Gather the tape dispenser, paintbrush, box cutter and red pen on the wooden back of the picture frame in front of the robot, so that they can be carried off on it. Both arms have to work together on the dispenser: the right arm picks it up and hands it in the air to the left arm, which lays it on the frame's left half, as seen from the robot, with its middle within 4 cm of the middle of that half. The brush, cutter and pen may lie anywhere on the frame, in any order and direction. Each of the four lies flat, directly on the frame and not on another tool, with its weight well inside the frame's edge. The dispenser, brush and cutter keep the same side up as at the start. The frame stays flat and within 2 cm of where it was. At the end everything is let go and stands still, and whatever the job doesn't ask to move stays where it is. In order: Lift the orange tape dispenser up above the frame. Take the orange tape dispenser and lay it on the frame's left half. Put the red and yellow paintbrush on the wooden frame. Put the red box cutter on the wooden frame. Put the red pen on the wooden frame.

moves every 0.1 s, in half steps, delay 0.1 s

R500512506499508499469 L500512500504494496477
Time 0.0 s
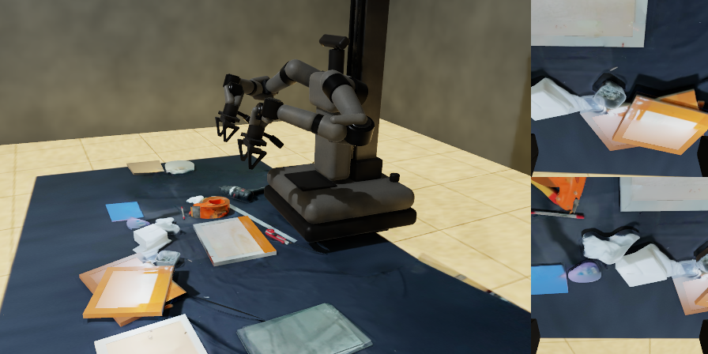C520 R455634707470595489534499406089e502597791 L481639639473596493534502406089e570598602

R503524509499516496469 L501524504507488493476
R504542518497528491482e518484522 L501542507513476488488e499494501
R507554521496534490500e519476526 L504556510517472483500e496492501
R506558527497536491500 L500554503517470483500
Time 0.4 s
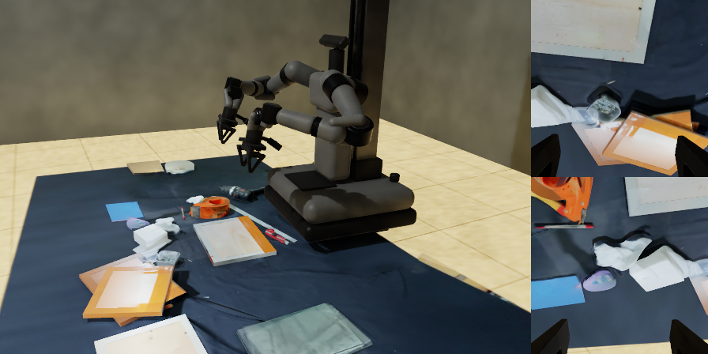C520 R454639710471595492519498402057e504597793 L482645640480598497545506411065e570599603

R507556524495536491500 L496548501516468485500
R511562523495536489500 L501554513519470485500e491506505
R507560524496538490500e512488513 L508560517522470482500e493502504
R505556523495538491500e510482510 L501552507517470483500
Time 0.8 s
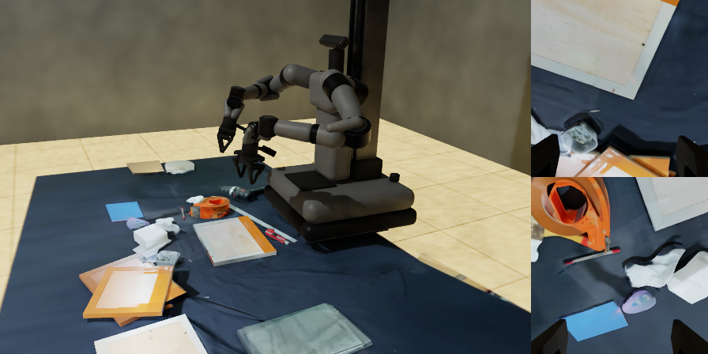C520 R454651715476597497492495400058e508596797 L482656641491599505564510424065e569601604

R502554526496536493500 L494546506517468486500
R494550525497538494500 L500552517520470483500
R508560523495538489500 L505562517522470482500e488518508
R511564523495538489500e506508500 L504560516522470482500e488512508
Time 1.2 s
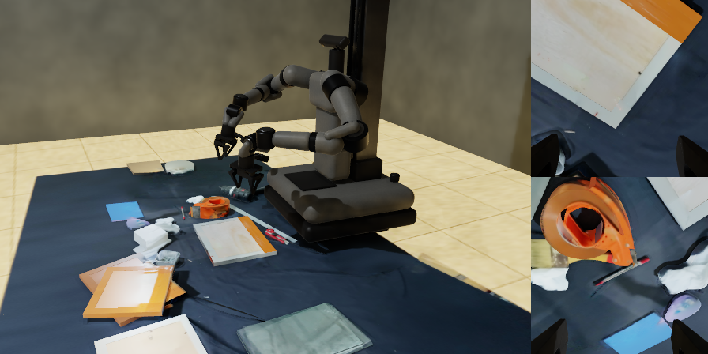C520 R454660720479598500466493406058e510596798 L481666640498599516581511442065e567604605

R507564524496538490500e504506499 L500550511520470483500
R501558527497538491500 L493546513519468485500
R491548522494540494500 L500554517520470483500
R502558520493538493500 L501556516522470485500
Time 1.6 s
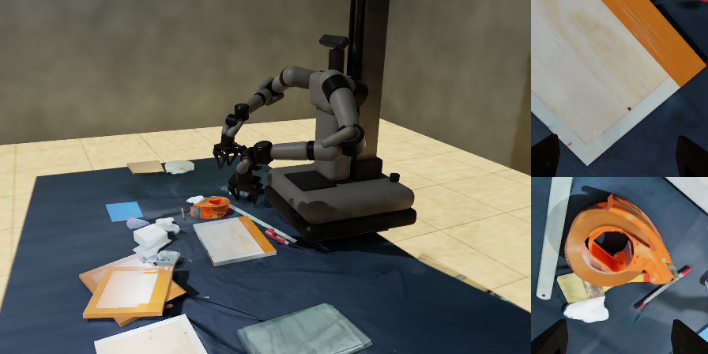C520 R454672726486599503442495419058e511599798 L481677642505596528593507463065e565608607

R508562520493538490500 L500552514522468485500
R507560519493540490500 L498542513516474488500e491520511
R504560518495540491500e502528490 L500534514513482490500e490512510
R504560518495538491500e503528489 L500516511509492495500
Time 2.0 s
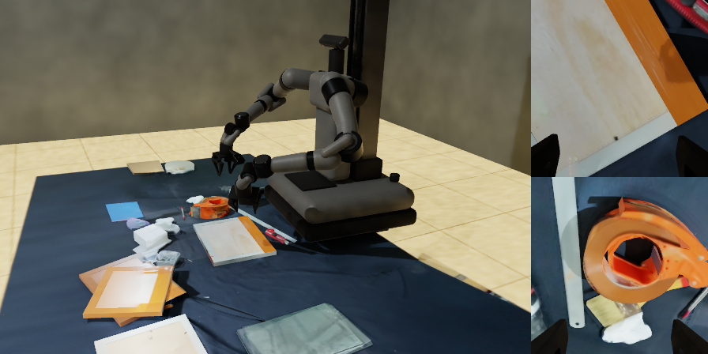C520 R454683731492600503422496438058e512605797 L480686643506591540598501482065e564614610

R507560516493538490500 L498504510
R498554510494532494500 L500500508
R505556509496522496500 L501500507
R507552504496516496500 L500500506
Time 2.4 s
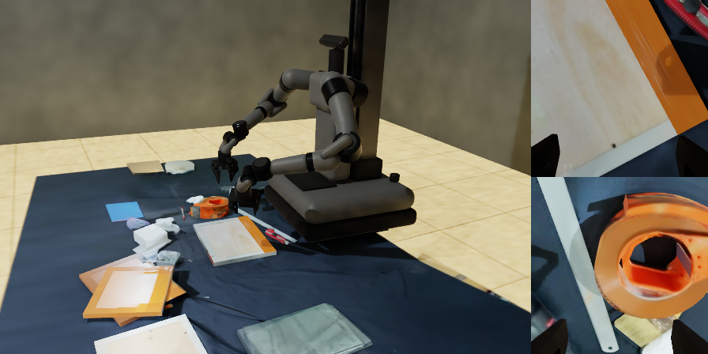C520 R454693735498600502409499458058e513610795 L480688643506590542599500485065e564614610

R504534502497512497500 L501500504
R499526499497506500500
R499524496
R501526499
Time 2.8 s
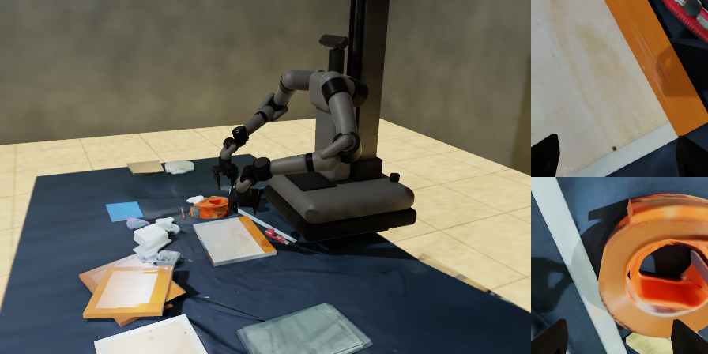C520 R454700736499600501407500463058e514614794 L480687644506590543599500485065e564614610

R503522497
R502518496
R503518497 Le496490496
R503520497 Le496488496
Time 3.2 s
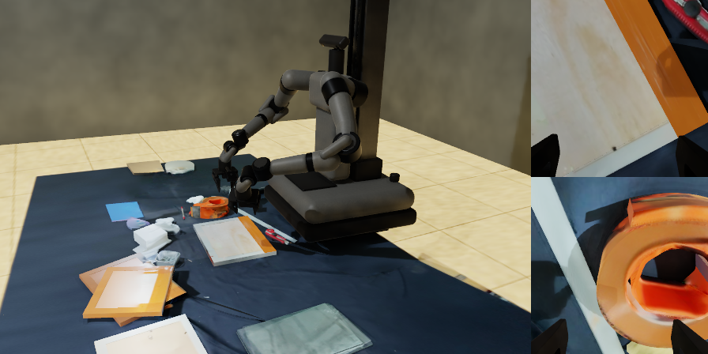C520 R454703737499600501407500463058e514616793 L480688644506590543599500485065e564614610

R503520497 L499500496
R503516494 L497500494
R503510494
R504506496
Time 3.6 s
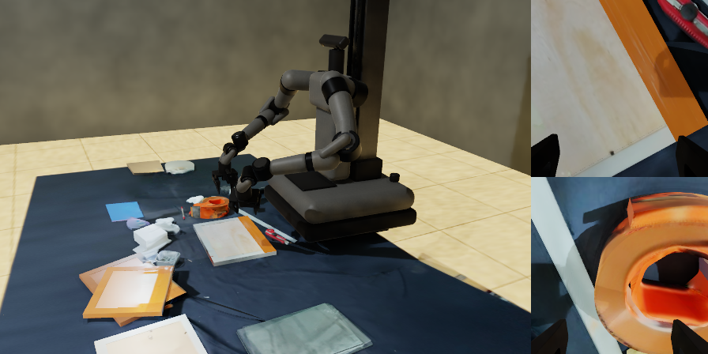C520 R454705737499600501407500464058e515618792 L481688645507590543599500485065e563613610

R504506496
R504506496
R504506496
R504504496
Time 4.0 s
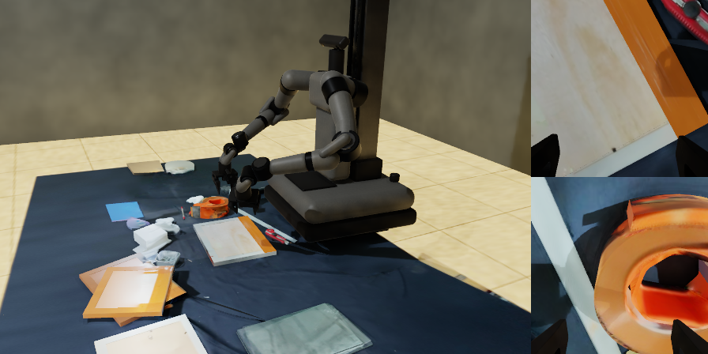C520 R454706737499600501407500464058e515618792 L480688644506590543599500485065e563613610

hold
hold
hold
R499506501
R498512504
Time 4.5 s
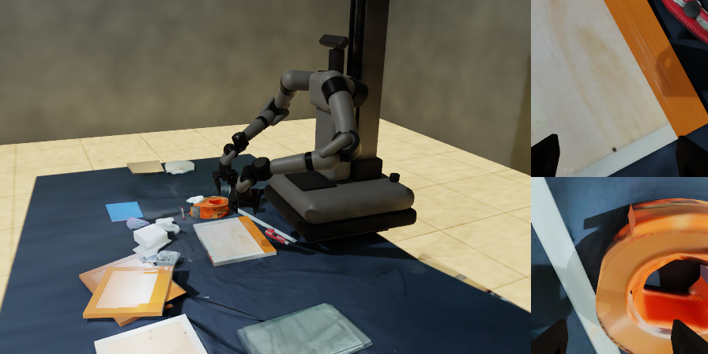C520 R454706736500600500407500464058e515618792 L480688644506590543599500485065e563613610

R497514506
R498514504500498500500
R494512503
R496512504500498500500
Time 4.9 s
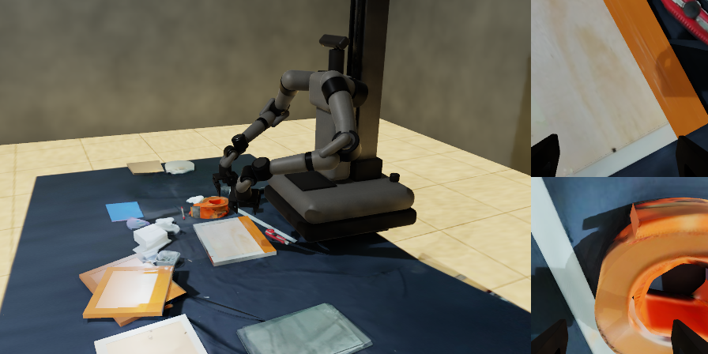C520 R454709737500600500407500463058e515620791 L480688644506590543599500485065e563613610

R497512503
R496512501
R496514501
R496510501
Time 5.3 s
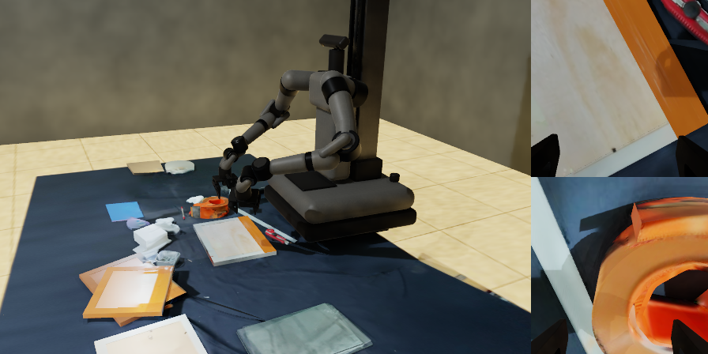C520 R454712737500600500407500462058e515621790 L480688644506590543599500485065e563613610

R499510501
R497512500
R499514501
R499510501
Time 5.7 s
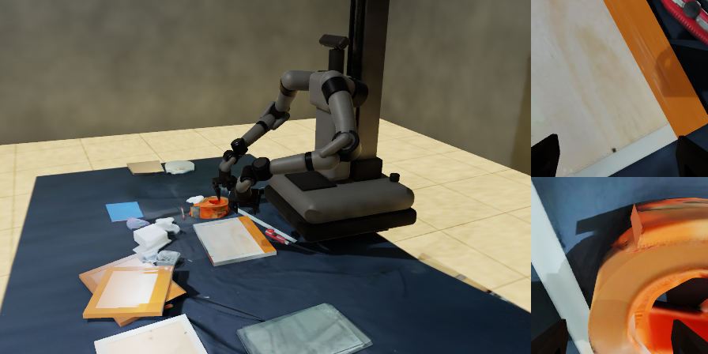C520 R454714738500600500407500462058e516622789 L480688644506590543599500485065e563613610

R499510501
R497512500
R497514500
R499510499
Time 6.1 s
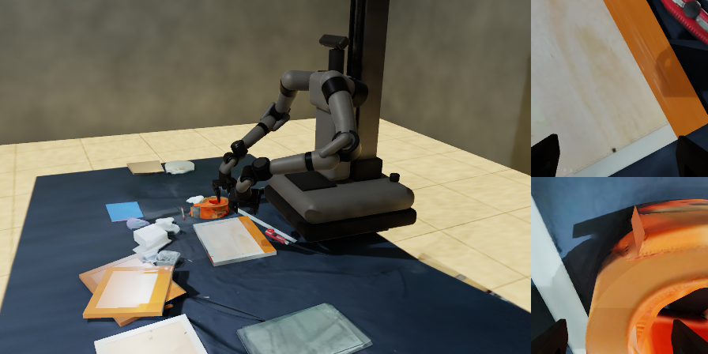C520 R454717738500600500407500462058e516624788 L480688644506590543599500485065e563613610

R500510500
R500512500
R499514501
R500510500
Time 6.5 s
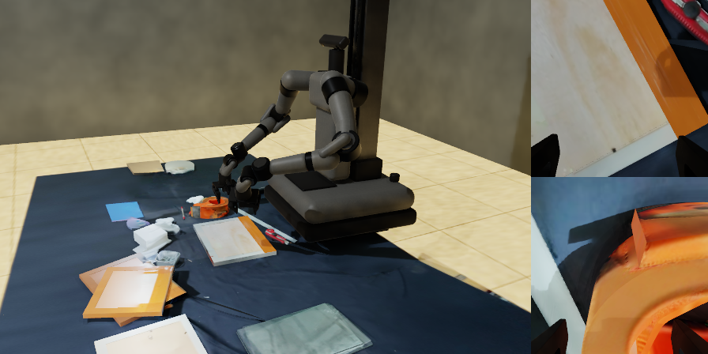C520 R454719738500600500407500462058e516625787 L480688644506590543599500485065e563613610

hold
hold
hold
hold
R499500501500498500460
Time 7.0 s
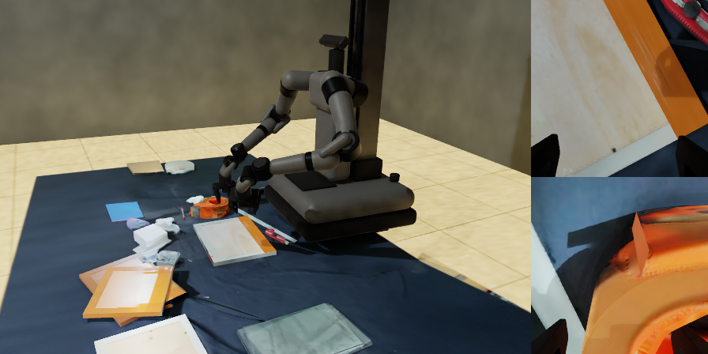C520 R454720738500600500407500462058e516626786 L480688644506590543599500485065e563613610

R499500501500498500460
R497500503500500500460
R497498503500500500465
R499498501500500500464
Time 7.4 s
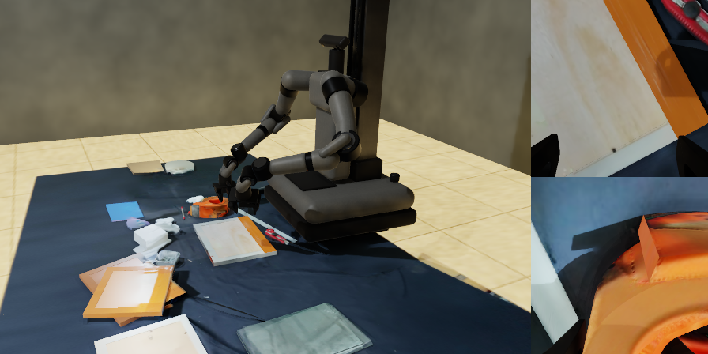C520 R454720737500600500408500461037e516625787 L480688644506590543599500485065e563613610

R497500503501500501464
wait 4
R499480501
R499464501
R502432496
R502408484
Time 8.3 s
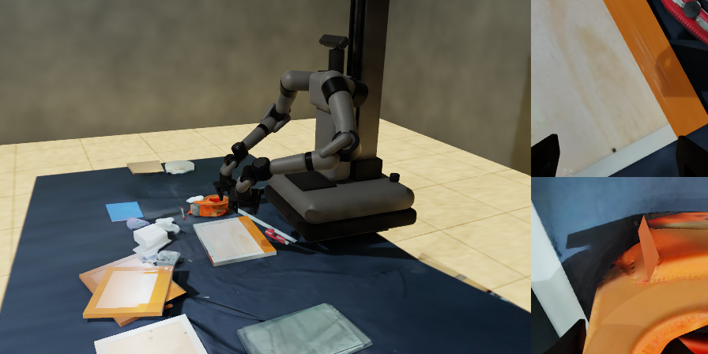C520 R454717738499600501407499462037e516624788 L480688644506590543599500485065e563613610

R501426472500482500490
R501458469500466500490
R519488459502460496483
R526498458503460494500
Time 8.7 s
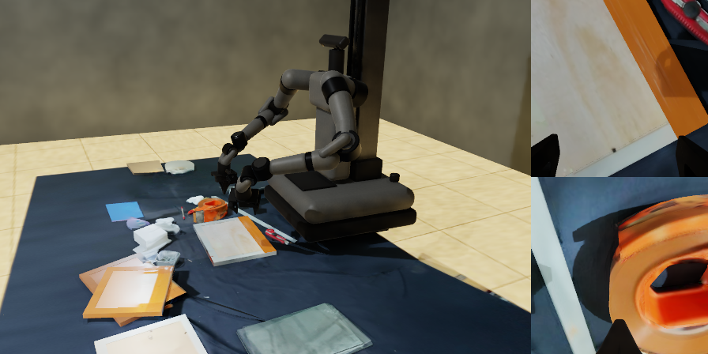C520 R454705732498600500414498449000e514618791 L480688644506590543599500485065e563613610

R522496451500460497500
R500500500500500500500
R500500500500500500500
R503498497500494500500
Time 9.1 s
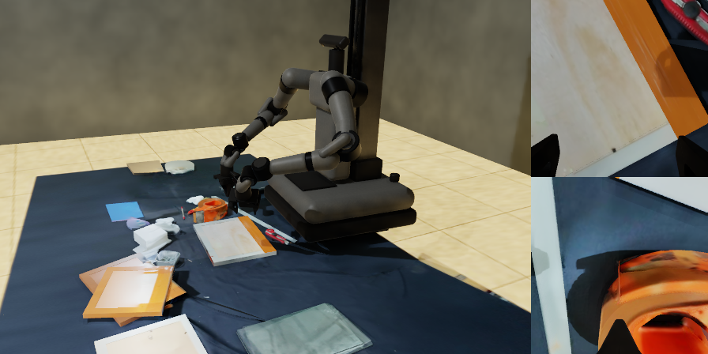C520 R457705726499600499423498436000e513618789 L480688644506590543599500485065e563613610

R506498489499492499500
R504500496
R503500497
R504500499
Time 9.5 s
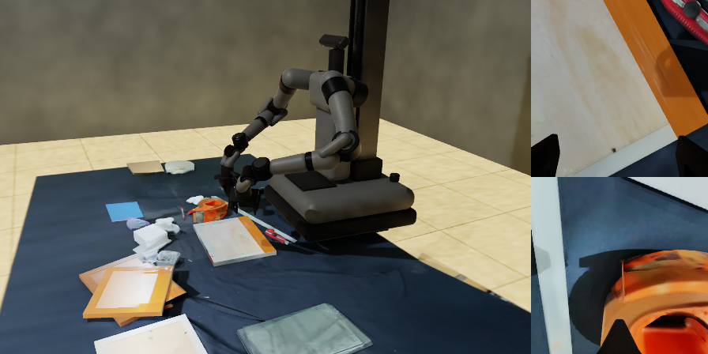C520 R457705726499600499424499435000e513618790 L480688644506590543599500485065e563613610

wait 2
R488502514501492499540
R474504528503488500540
R467506535503490500540
R473498521500496503529
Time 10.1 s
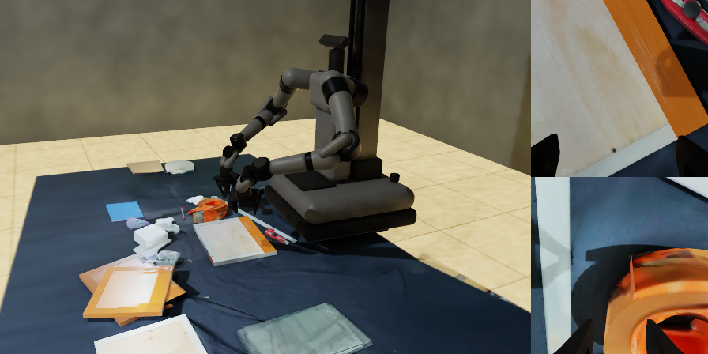C520 R456707729501600501429501430036e512617790 L480688644506590543599500485065e563613610

R477496514500496503516
R481498512499494501507
R476500518
R477498514500498503500
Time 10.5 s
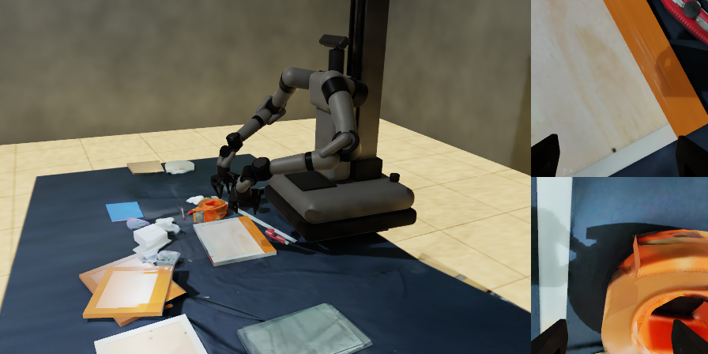C520 R453708733501600501432502427058e511616789 L480688644506590543599500485065e563613610

R481498509499496501500
R483496508499496501500
R480496511500496503500
R481496509
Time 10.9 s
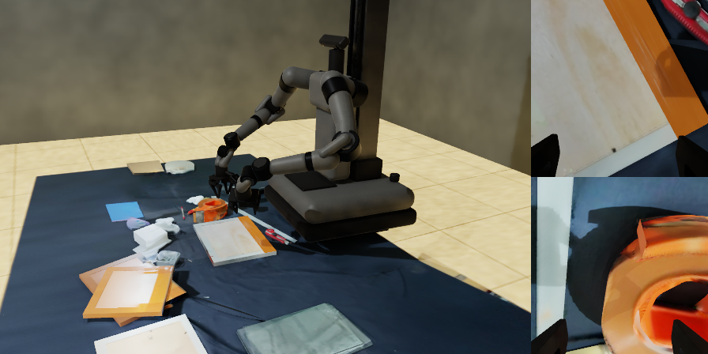C520 R451708735502600501434502425058e510616789 L480688644506590543599500485065e563613610

R486496505
R489496500
R490496498
R490496498
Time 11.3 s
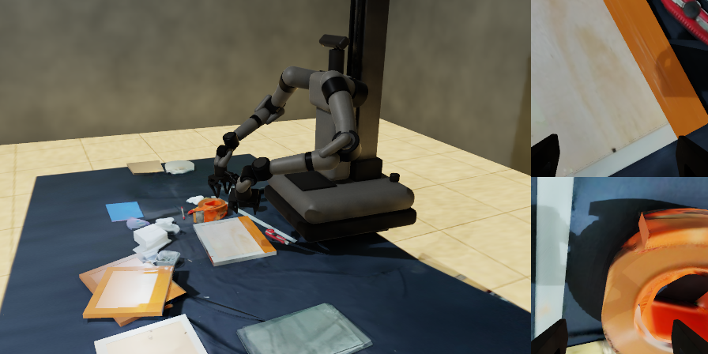C520 R450708736502600501435502424058e510616789 L480688644506590543599500485065e563613610

R492496500
R490496501
R493496501
R496498501
hold
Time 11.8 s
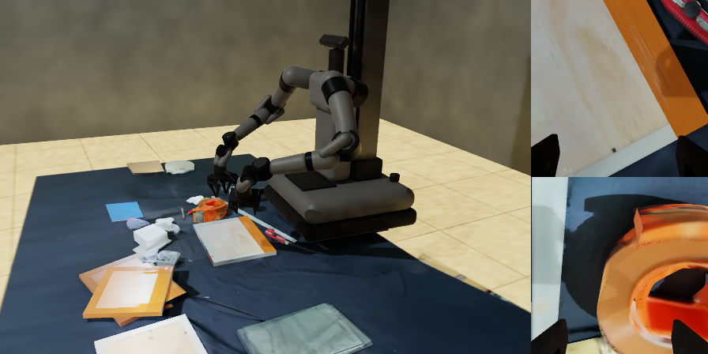C520 R449708736501600501435501424058e510616789 L480688644506590543599500485065e563613610

hold
R497504500
R494510503
R496514501
R494514500
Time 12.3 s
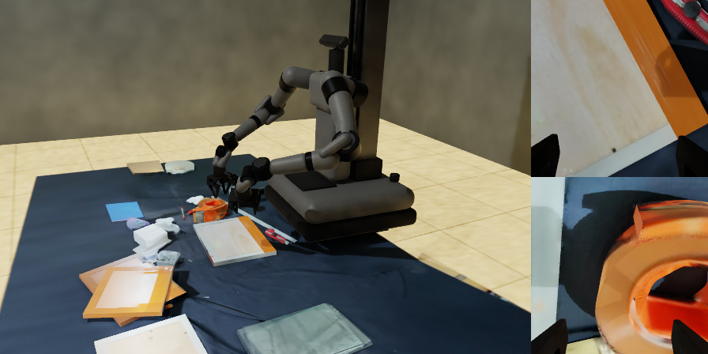C520 R448709736501600501435501424058e510616788 L480688644506590543599500485065e563613610

R496514498
R497514500
R497512500
R499514499
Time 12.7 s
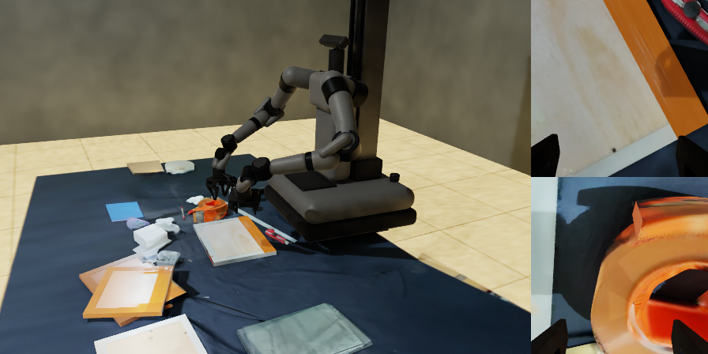C520 R447712737500600501435501424058e510618787 L480688644506590543599500485065e563613610

R499516499
R500512497
R501512499
R501514499
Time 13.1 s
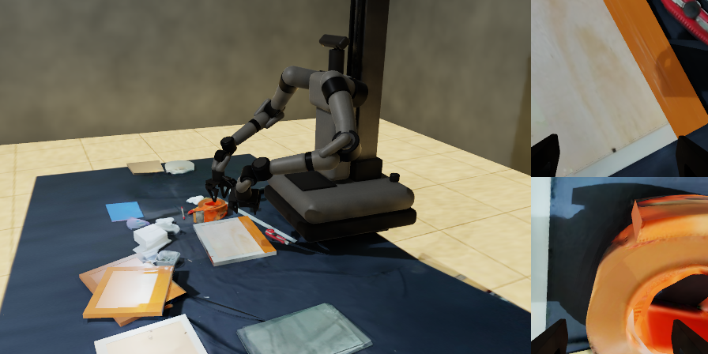C520 R447714737500600501435501424058e509620785 L480688644506590543599500485065e563613610

R504518499
R504514499
R503512497
R504514499
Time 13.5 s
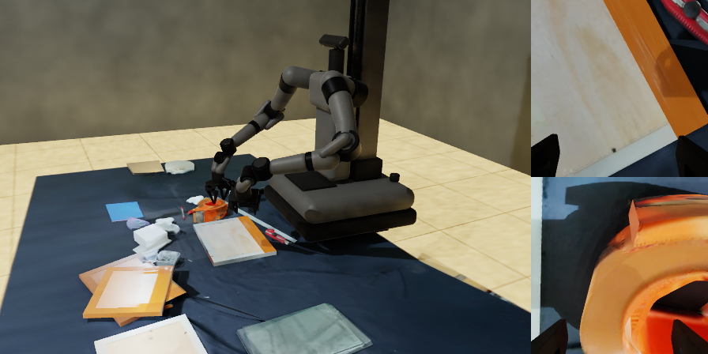C520 R446716737500600501435501424058e509621784 L480688644506590543599500485065e563613610

R504518499
R504514499
R504514499
R504516499
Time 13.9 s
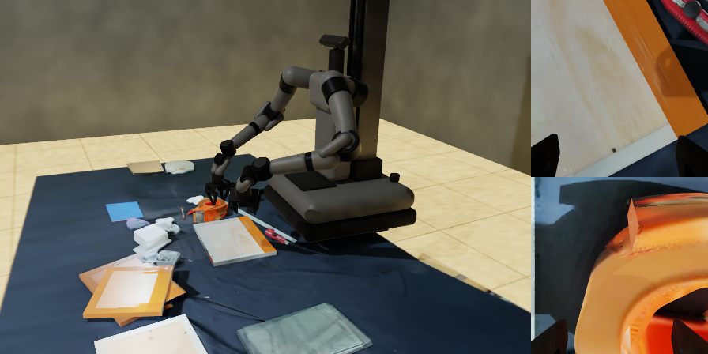C520 R446718737499600501435500424058e509622783 L480688644506590543599500485065e563613610

R506520497
R506514497
R507508499
R506506500
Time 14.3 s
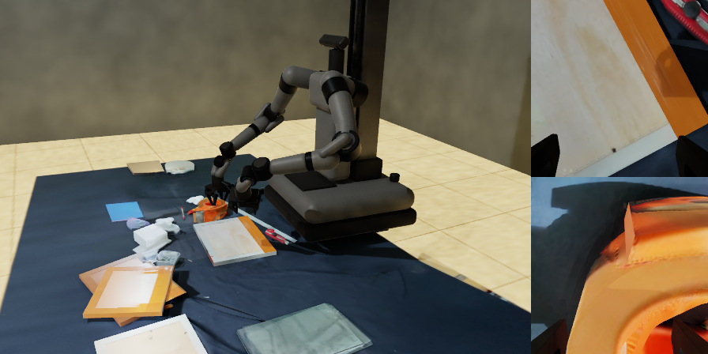C520 R446720736499600501435500424058e509623781 L480688644506590543599500485065e563613610

R506506500
R506506500
R507504502
R506504500
R504502502
hold
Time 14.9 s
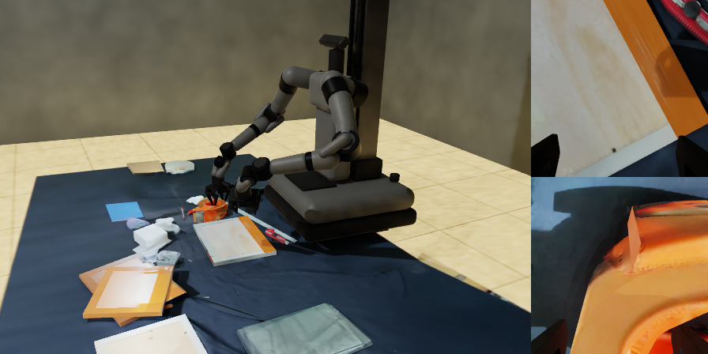C520 R446721736500600501435500424058e509623781 L480688644506590543599500485065e563613610

hold
R501500499500500500460
R501500499500500500460
R500500500500502500460
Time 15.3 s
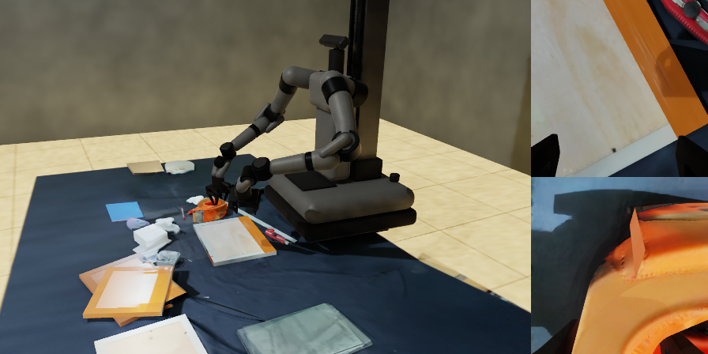C520 R446721736500600501435500424041e509623781 L480688644506590543599500485065e563613610

R500500500500500500464
R501500501500500500464
R500500500500500500464
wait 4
R500492500
R500484500
R500480503
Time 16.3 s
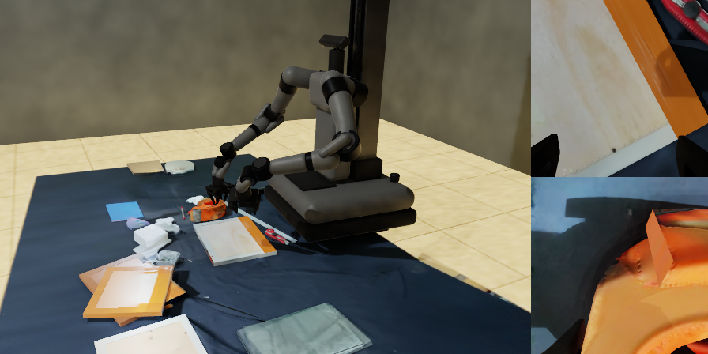C520 R447721737500600500435500424038e509623782 L480688644506590543599500485065e563613610

R499476501
R497482500
R497490500
R497494500
